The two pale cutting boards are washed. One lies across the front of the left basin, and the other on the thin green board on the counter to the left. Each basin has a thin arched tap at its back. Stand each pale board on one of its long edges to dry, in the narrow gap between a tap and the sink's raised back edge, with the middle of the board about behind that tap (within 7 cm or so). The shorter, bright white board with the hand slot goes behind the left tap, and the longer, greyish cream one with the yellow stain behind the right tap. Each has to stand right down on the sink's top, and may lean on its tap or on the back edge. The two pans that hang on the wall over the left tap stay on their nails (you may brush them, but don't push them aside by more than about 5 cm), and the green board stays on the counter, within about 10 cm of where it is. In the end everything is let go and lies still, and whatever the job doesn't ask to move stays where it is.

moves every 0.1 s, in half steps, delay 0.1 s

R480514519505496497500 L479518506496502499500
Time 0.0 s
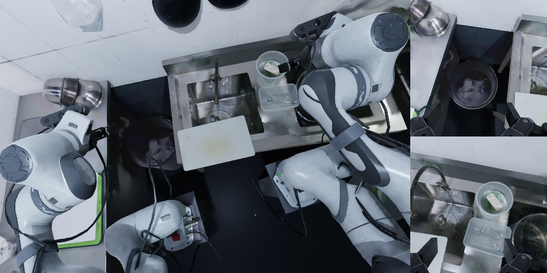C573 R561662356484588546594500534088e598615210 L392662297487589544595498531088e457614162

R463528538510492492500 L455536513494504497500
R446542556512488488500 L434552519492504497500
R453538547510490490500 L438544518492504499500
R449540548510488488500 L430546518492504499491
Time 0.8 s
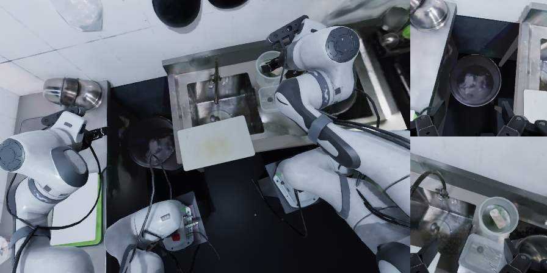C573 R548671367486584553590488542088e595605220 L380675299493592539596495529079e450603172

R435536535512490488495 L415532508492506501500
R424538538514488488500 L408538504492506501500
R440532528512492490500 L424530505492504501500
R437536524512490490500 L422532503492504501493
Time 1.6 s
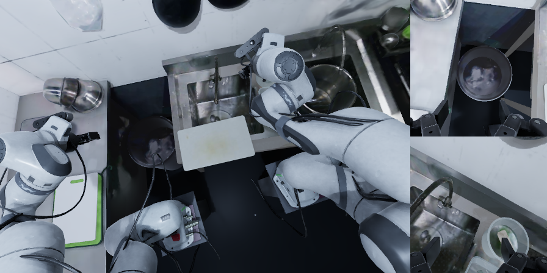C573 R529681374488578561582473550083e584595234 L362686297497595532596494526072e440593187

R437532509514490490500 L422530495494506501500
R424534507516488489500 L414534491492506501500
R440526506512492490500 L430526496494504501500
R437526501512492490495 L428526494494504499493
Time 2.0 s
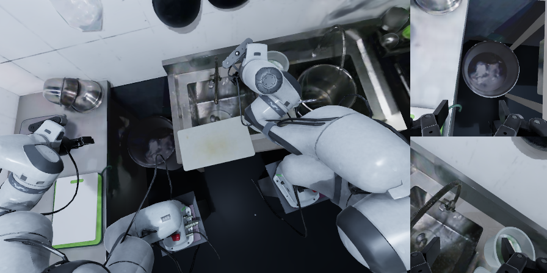C573 R518688374489575565577465554083e573593239 L350692294499596528597494524072e433591194

R431522498514490490495 L424528491494506499493
R420524492518488489500 L416532483494506497494
R440518496514492492500 L433524490496504499500
R441518488514492490500 L431526486496504499500
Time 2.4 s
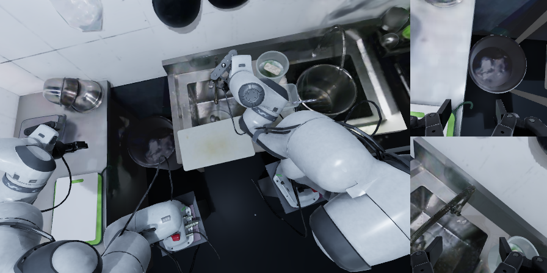C573 R508693371488572569571458556078e562594239 L341697290500597524597494523065e428589202

R440516483518490489500 L430526484496506499500
R431518476520488487500 L421530476496506497500
R450508483518492489500 L434522482496504497500
R455508478520492487500 L433524478494504499494
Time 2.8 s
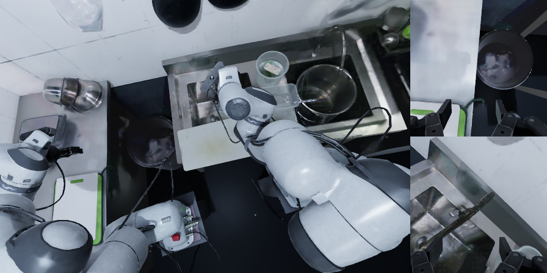C573 R498699367487569571565452559078e553598237 L332702285502598522597493521065e423588209

R452508471522492488500 L431524474494506499494
R442514461524490488500 L425528467492506497495
R456506474522492490500 L440522473494504497500
R458506470522492490495 L438522469492504497500
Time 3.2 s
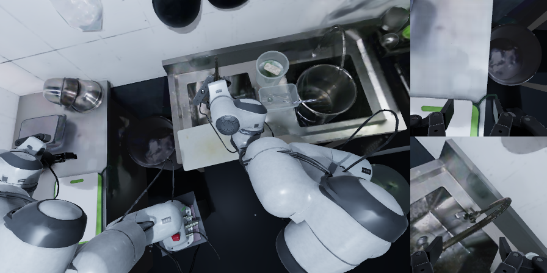C573 R490704360486566574559445559078e547604230 L323707280502598520598494520058e419588217

R459508465524492490495 L439522467493506495500
R451514453524490488500 L432526458493506495500
R461506465522492492500 L445518466493506495500
R463504457522492492500 L442520459493506495495
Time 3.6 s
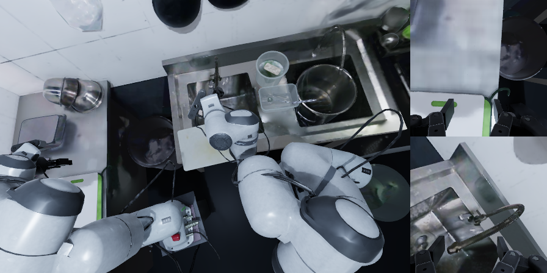C573 R484708352485561578551438559073e545611221 L315711274504598517598493519058e415590227

R466506449524492490500 L440522457493506495495
R464514437524490490500 L432524448493506495500
R472508452522494492500 L444518458495504495500
R476506449524494492500 L445520454495504495500
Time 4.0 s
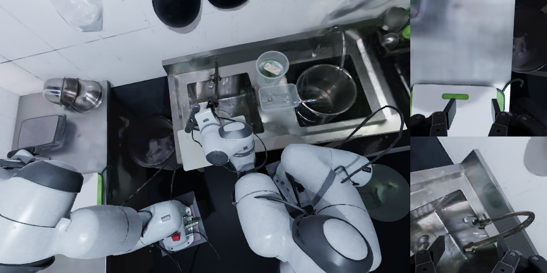C573 R479712343483557580544432558073e546618213 L307715266505599514598493518053e410593235

R481508446524492492500 L443520454495506495500
R479514433524490490500e548562435 L438524447495506495500
R483508448521494494500e539550448 L450518461497504495500
R487508445524492492495 L450520459497504495494
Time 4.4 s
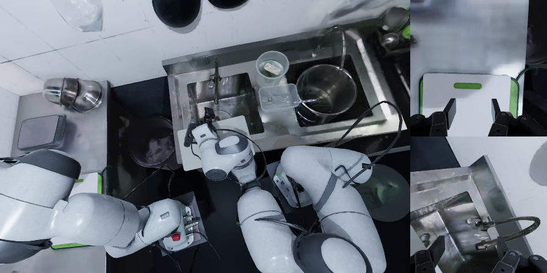C573 R477716333481553583537425556073e551625205 L299718258506599510598492517053e404597242

R490510439524490492495 L449522457497506493494
R490516429524488490495 L444524450497506493495
R491508446521492494500 L454518462497506493500
R496510442522490492500 L453520457497506495500
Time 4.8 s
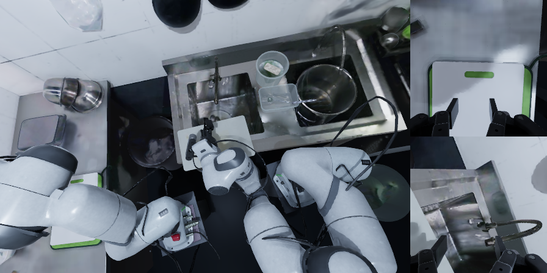C573 R476720323479548585529420552068e559629200 L293722249508599507598491516047e397601245

R500512439524490492500 L451520455497506495500
R502520427524488490500 L446522448499506494500
R500512443521490494500 L456516460499504494500
R504512442521488494500 L455518456499504494495
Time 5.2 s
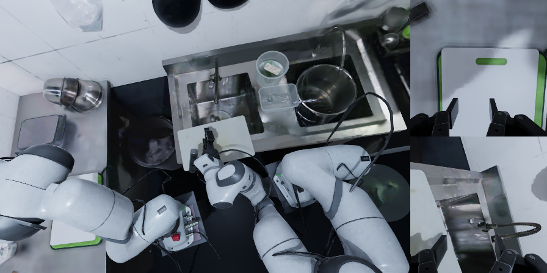C573 R477724313477543587521415548067e567632196 L287726240509600504598491515047e391606247

R510514441521488494500 L452520451499504496495
R518520430522488492500 L449522444499506496500
R512512445519490495500 L459518458501504496500
R518516442519488495495 L462522463501504494500
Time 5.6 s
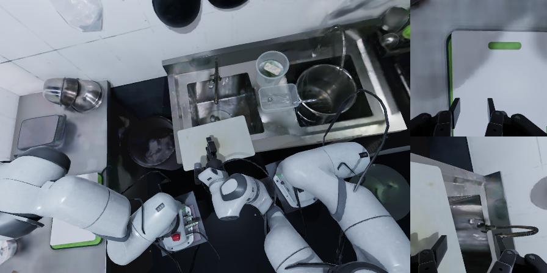C573 R480728303473538588513410543067e576635194 L281729231510600501599490514041e384611247

R524520441519488493495 L463526467501504494500
R532526434522488492500 L461532465501504494500
R525520448517490495500 L470526474503504496500
R530524446517490495500 L476536486
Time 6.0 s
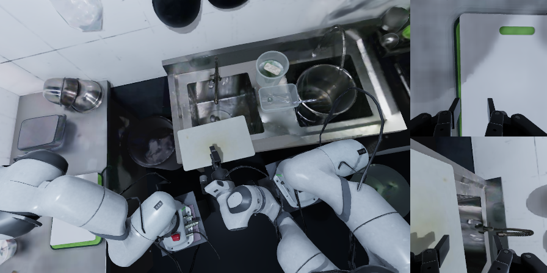C573 R484732294469532589505407536062e585636194 L277733224511599499598489514041e379616246

R538530446516490493500 L482544497505504497500
R547538439518488491500 L485552504
R537530452513492494500 L485540505
R529544460511494498500 L483548505
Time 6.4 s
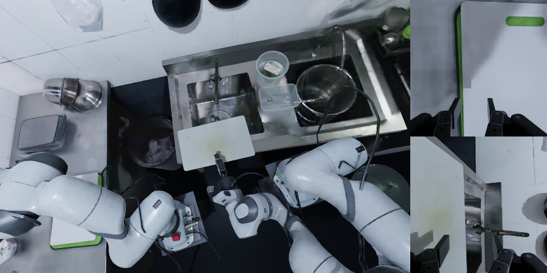C573 R490737287464527589497404528062e592638194 L276740221514599499598487513041e375620245

R523560472508496499500 L481554507
R520570477506498499500 L481560507
R509572485506500501500e474552477 L483544505
R497564495506502503500 L483526505
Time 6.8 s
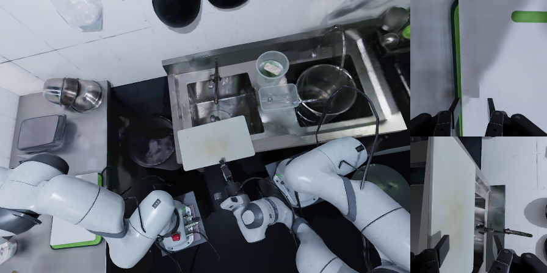C573 R495745282461526588493404526062e595641194 L276748221515599499598486513041e372624246

R490554500506504503500 L483508507
R487546504505504505500 L480498509503502505500
R487540502503504505500 L482494509503502505500
R487534502503502505500 L484496507503502505500
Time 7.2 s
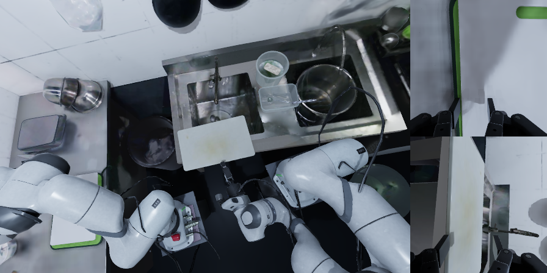C573 R496753282462525589493403524062e591646191 L276750221515599499598486512041e371626246

R490530500 L487496506
R490528500 L487498506
R490530498 L487498506
R490530500 L487498506
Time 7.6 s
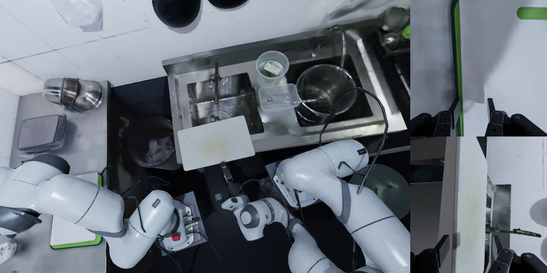C573 R495755282462525589493403524062e590649190 L275750221514599498598486512041e371626246

R490526500 L487498506
R492520501 L487498506
R492516501 L489498506
R492514501 L493498505
